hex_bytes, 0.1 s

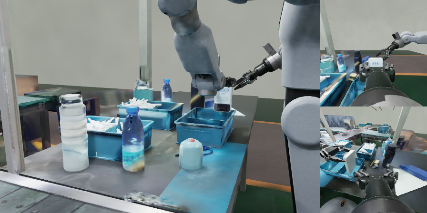R 343 181 1350, -80 58 15, 17 -3 99, 102. L 271 145 1225, 38 15 91, 92 0 -39, 74. Camera 352, 0 20 98, 100 0 0

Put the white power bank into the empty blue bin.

80080080080080080000077280C82C800800800AF5
